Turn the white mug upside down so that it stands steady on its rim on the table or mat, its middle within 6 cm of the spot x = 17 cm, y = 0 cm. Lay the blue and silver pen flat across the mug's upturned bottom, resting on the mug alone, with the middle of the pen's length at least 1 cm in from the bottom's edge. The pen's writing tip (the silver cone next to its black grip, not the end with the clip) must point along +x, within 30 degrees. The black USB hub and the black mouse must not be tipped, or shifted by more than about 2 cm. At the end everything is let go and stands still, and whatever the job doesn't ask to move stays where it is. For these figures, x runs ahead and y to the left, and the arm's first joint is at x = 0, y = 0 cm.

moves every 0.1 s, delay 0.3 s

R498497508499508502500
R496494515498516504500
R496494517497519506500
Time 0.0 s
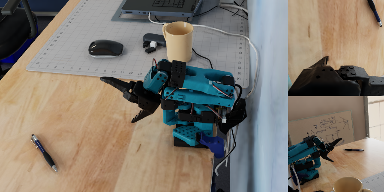C539 R482642405448585507583552478114

R497496515496519507500
R497496515496519508500
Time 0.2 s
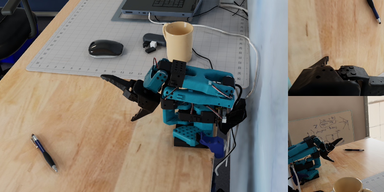C539 R482641407447584510580553473114

R497496516496518509500
R498497516497518509500
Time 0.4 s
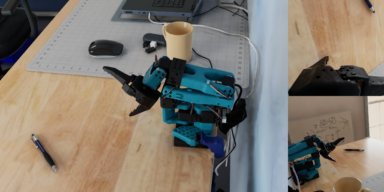C539 R481640410445583515573555461114

R499498516496518509500
R500499517496518509500
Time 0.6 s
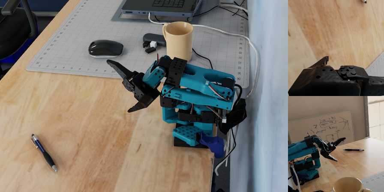C539 R480638413443580520564558450114

R500499517497518509500
R501499517497518509495
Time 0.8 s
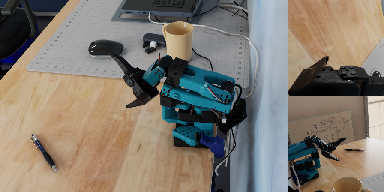C539 R480637416441577524556561443114

R502500518497518509495
R504501519496518508495
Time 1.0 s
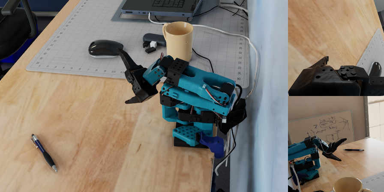C539 R480636420439573532540563434114

R505502518495518507500
R505501518496518508500
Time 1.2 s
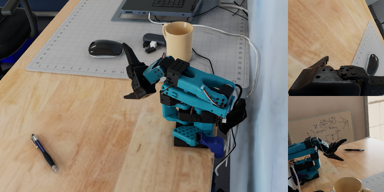C539 R480635424438568539526565429111

R506501519497518508500
R508502519497518509500
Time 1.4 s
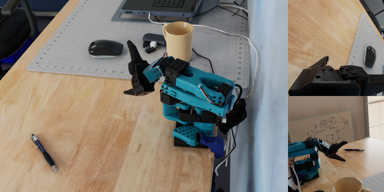C539 R480635428439565546512565425109

R508502519497518510500
R509503518498517510500
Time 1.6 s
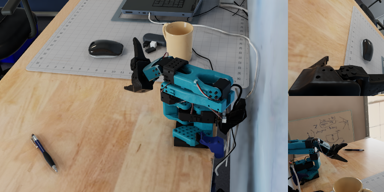C539 R481634431440563550502564423108

R510503517499516510500
R511503517499516511500
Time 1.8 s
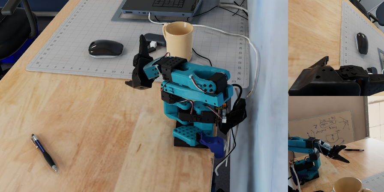C539 R482634436443559557487562423108

R513504517499516511500
R514503517500516511500
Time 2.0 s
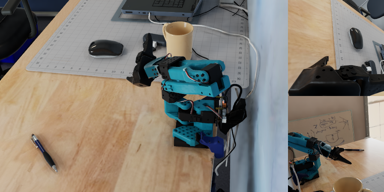C539 R484633441446553565469560426108

R513502517500516512500
R514501518501516513495
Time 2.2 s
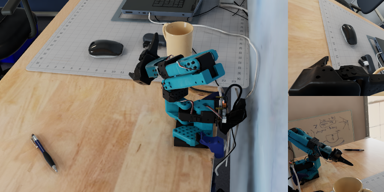C539 R486633445450549571456557430108

R515501518501515513495
R515501518502515513500
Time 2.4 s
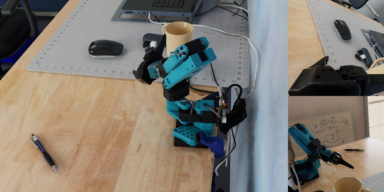C539 R489634448454545577444553436108

R515501517503514513500
R516501516503514514500
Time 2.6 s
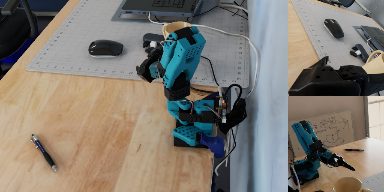C539 R492634452460540582432548444106

R517502516503514515500
R517502515505513515500
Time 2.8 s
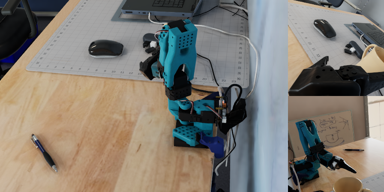C539 R495634456465535587423542452104

R516501514505512514500
R510501508503507509500
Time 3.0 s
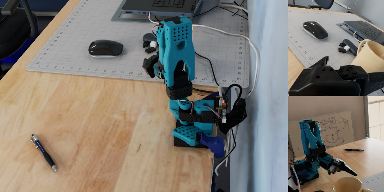C539 R499634460471529591414534461104

R508501507504506509500
R510501508504507511500
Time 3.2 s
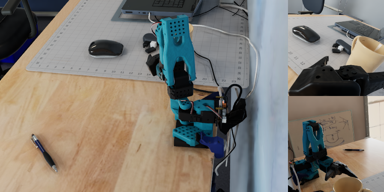C539 R502634463477523594408526471104

R510501507504506510500
R505501503502503505500
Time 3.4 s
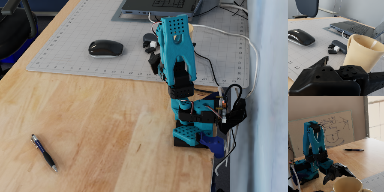C539 R504634465480519596405521476104

R504502503502502505500
R505501505503503506500
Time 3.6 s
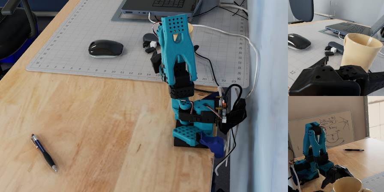C539 R506634466482516597403516479104

R506501505503503507500
R506501504503503507500
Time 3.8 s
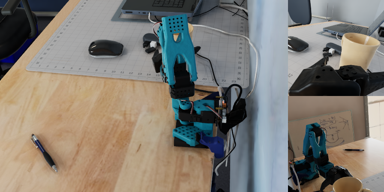C539 R507634467484513598402512483104

R506502504503503507500
R504501503502502505500
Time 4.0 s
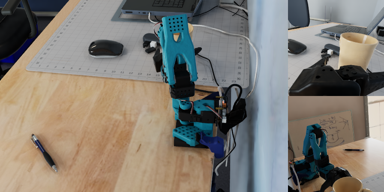C539 R508634469486510598401508485104

R502501501
hold
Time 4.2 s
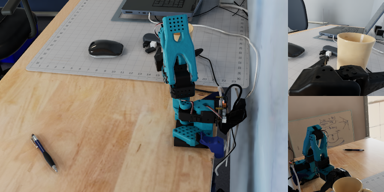C539 R509634469487508599401505487104

hold
hold
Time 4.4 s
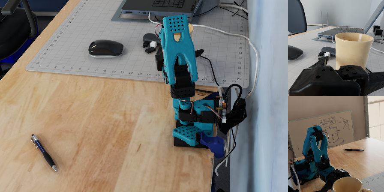C539 R510634470489506599401502488104

hold
hold
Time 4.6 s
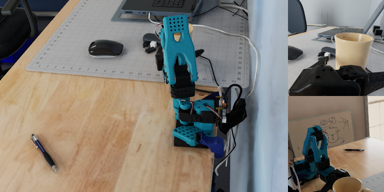C539 R510635470489506599401502488104

hold
R502501507502501501500
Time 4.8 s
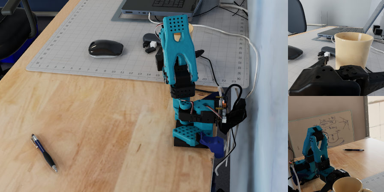C539 R510635470489506599401501489104

R503502515505502501500
R504502515504502500488
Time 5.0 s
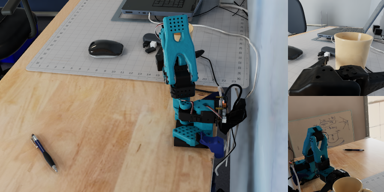C539 R510635470489506599401501489104

R505503512500502500488
R505502508499502500477
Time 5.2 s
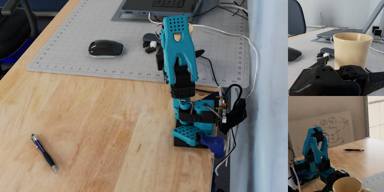C539 R510635471489505599401500489104

R505501504500502500484
R503501501499501500460
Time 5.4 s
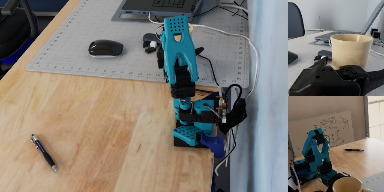C539 R512635475491500600400500491097

R500501500499500500460
R499501500499500500460
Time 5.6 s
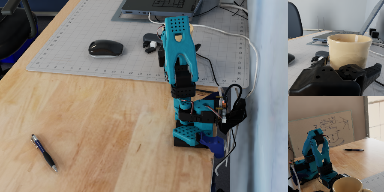C539 R513635477493500600400500493084

R500501500499500500460
R500501500499500500460
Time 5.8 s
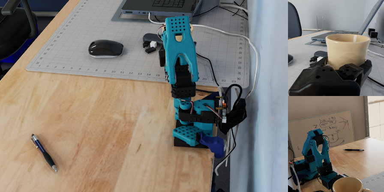C539 R513635477494500600400500494073

R499493500
R499485500
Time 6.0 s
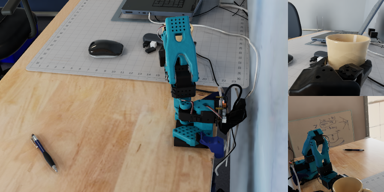C539 R513635477494500600400500494073

R501474488499500494490
R501463477500499488490
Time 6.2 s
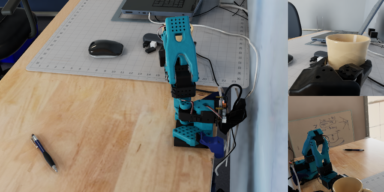C539 R513635477494501600400500494073

R500469486504499491490
R500480497507500496490
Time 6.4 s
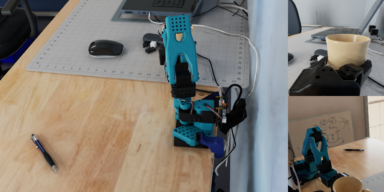C539 R513634475494508599400501494073

R500490500505500498490
R500490502505500498490
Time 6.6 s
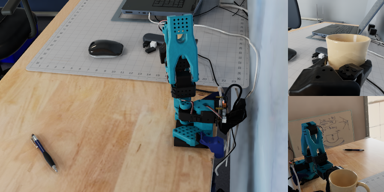C539 R514631471494513599400506493073

R500490502505500498490
R499489502506500499490
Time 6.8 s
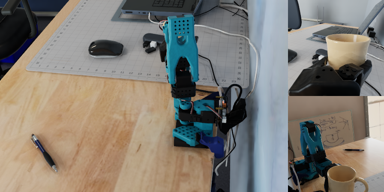C539 R514629470494512599401508493073

R499488502506500499490
R500489502505500499490
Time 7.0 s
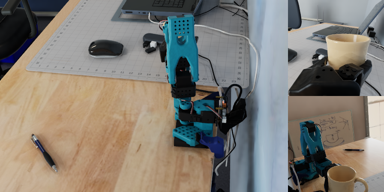C539 R514629470494512599401508493073

R500493502504500499490
R500498501
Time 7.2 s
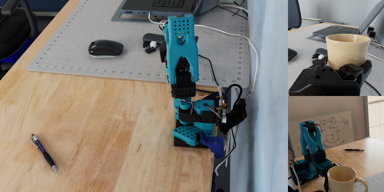C539 R514628470494512599401509493073

hold
hold
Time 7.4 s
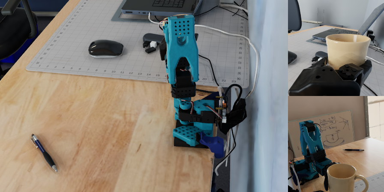C539 R514627470494509599401510493073

hold
R500500500502499476490
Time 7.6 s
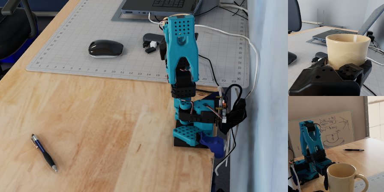C539 R514626470494508599401510493073

R500500500503498453490
R500501500503498447490
R500501501503498446490
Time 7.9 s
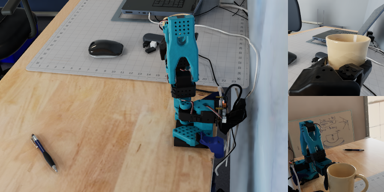C539 R514626470494508600402518492073

R501500501503499446490
R501501500502499447490
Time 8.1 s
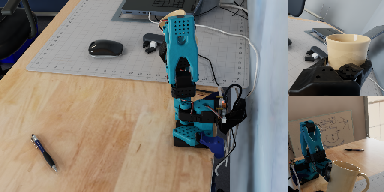C539 R513626470494507600411545491073

R501502500502499447490
R501502500502499447490
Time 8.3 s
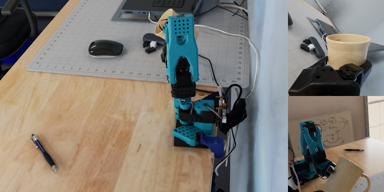C539 R513626470494507600445583491073

R501501500502499447490
R501500501502499446490
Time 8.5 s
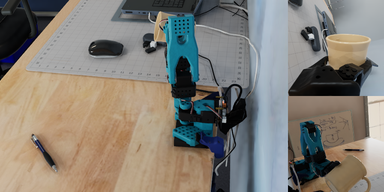C539 R513626470495507600473596492073

R501500501501499446490
R502500501501499447490
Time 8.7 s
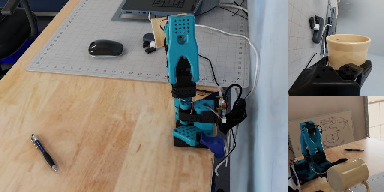C539 R513627470496507600524597494073

R492493490502496471490
R482488479500492494490
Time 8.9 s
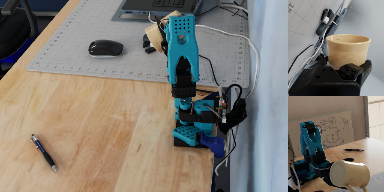C539 R513627470497507600562578496073

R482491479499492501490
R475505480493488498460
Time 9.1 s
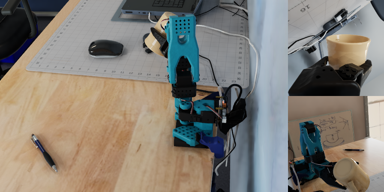C539 R513627470497507600585553498073

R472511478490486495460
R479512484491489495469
